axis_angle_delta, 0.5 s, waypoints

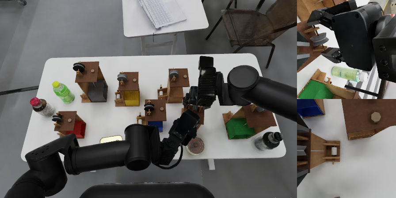R 453 -186 174, 10 -2 -99, -17 -99 0, 62. L 395 -172 179, 68 -56 -47, -63 -78 0, 13. Camera 147 -11 875, 43 2 -90, 0 -100 -2

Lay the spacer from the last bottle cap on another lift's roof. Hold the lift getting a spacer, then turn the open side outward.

right position: -0.1 0.0 0.0; rotation: -0.75 -0.47 0.47 0.2; gripper: 2.1
left position: 0.6 -0.5 -0.9; rotation: 0.46 -0.77 0.45 0.1; gripper: 0.0
